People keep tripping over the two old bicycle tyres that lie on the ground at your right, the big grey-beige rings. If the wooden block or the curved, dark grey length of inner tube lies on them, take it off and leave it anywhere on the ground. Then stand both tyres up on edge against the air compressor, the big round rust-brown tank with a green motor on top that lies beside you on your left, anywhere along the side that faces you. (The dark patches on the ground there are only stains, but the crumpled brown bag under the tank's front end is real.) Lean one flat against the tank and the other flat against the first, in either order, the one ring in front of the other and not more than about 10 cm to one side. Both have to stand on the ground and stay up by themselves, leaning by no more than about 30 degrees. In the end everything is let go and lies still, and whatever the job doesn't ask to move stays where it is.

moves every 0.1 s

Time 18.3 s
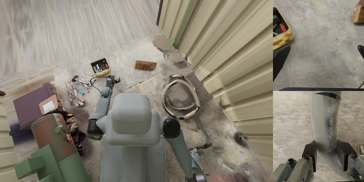C572 R641868215529595513549497413030e582717186 L439829404515560578598500481101e417779251

R505503502496500505490
R501506499495501508490
R504504502496500507490
R504504501496500507490
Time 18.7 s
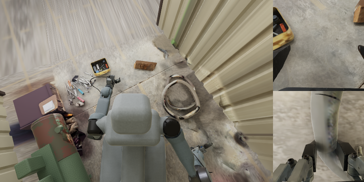C572 R641871214519598508549497413030e588718189 L439829404515560578598500481101e417779251

R503506500494501508490
R504505502495500506490
R504503502498500503531
R502501499499500501531
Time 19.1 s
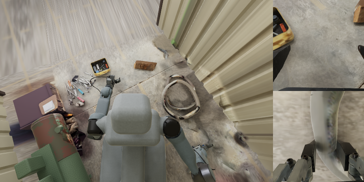C572 R641872215511599503549497413032e592720192 L439829404515560578598500481101e417779251

R502500499500500500528
R502499501500500500511
R502499501
R502499501
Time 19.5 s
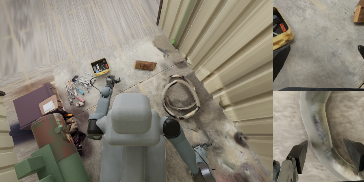C572 R641872214511599502549497413060e592718192 L439829404515560578598500481101e417779251

hold
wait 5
R497477500
R493454500
R490448503
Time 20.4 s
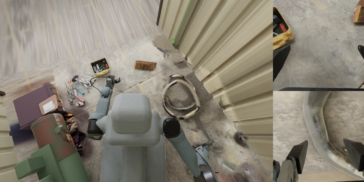C572 R641861214512599502548496412060e592710189 L439829404515560578598500481101e417779251

R487455507501499500500
R487473518502498499500
R486488522502497498500
R485497529504497498500
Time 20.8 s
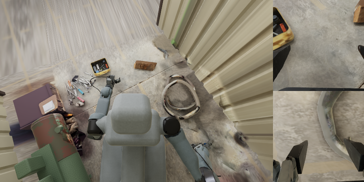C572 R636851221514599505551497414060e589701187 L439829404515560578598500481101e417779251

R486499527503497499500e500500500
R487500526502498499500e501502501
R487500529503497498500
R485501530504497498500
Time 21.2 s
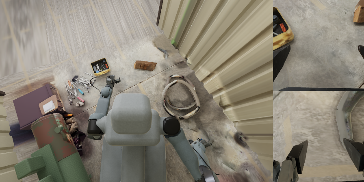C572 R632851232516598508554498416060e589702187 L439829404515560578598500481101e417779251

R485501528503498499500
R486501528503498499505
R486500529503497498505
R485501528503497498500
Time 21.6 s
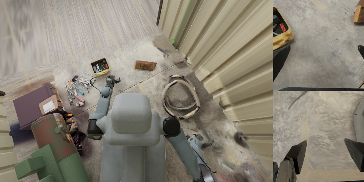C572 R628851243519597512557499418063e588705187 L439829404515560578598500481101e417779251

R485501528503498499500
R486500528503498499500
R487500529503497498500
R486501529503497498500e495516500
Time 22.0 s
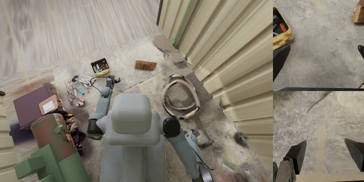C572 R623851253521596516559500420064e588709187 L439829404515560578598500481101e417779251

R486501529503497499500e494517500
R485500528503498499500
R486500528503498498500
R485501529503497499500
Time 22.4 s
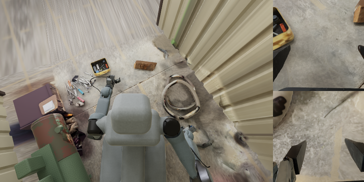C572 R619851263523595519562501421064e587714187 L439829404515560578598500481101e417779251

R486501529503497499500
R487500529503497498505
R487500529503498498505
R486500529503497498505
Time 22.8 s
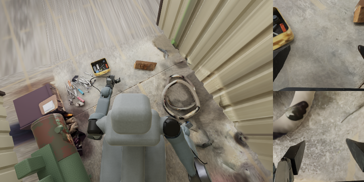C572 R615851273525594523564502423067e587720189 L439829404515560578598500481101e417779251

R487499530503497498500
R486500529503497499500
R487500530503497499500
R487500529503497498500e495521507
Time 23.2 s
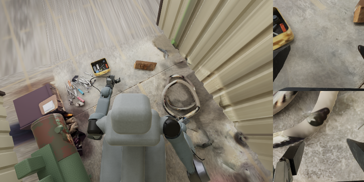C572 R610850286527592528568503427070e588727193 L439829404515560578598500481101e417779251

R487499529503497498500e494522507
R485500528503498499500
R486500528503498499500
R486501528503498499500
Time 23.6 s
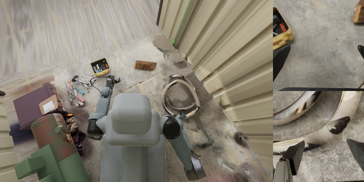C572 R606850297528590532570503429070e587735196 L439829404515560578598500481101e417779251

R486501528503497498500
R486500528502497498500
R486501527502498499500
R487500528503498499505
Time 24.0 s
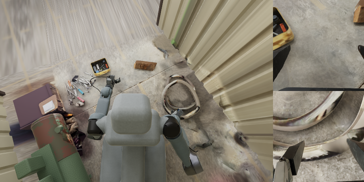C572 R602850306529589535573503431070e587741200 L439829404515560578598500481101e417779251

R487501527503497498505
R487501527502497498505
R487501527502498498500
R487501528503498498500
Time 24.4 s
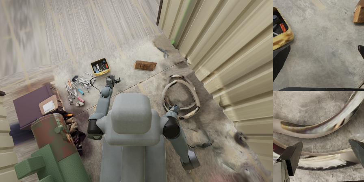C572 R597850319531586540576503435075e586750207 L439829404515560578598500481101e417779251

R486502527503497499500
R486501527502497499500
R487501527502498498500e490520515
R486501528503498498500e488520515
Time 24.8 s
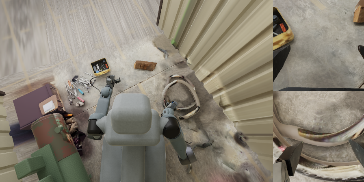C572 R592850330532584544578503437075e584757213 L439829404515560578598500481101e417779251

R486502526502497499500
R487501526502497499500
R488500527503498498500
R487501527502498498500
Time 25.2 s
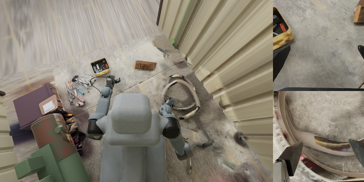C572 R588849340532582548580503440075e582763220 L439829404515560578598500481101e417779251

R486502527502497498500
R487501528503497498505
R486502527502497499505
R486501527502498499500
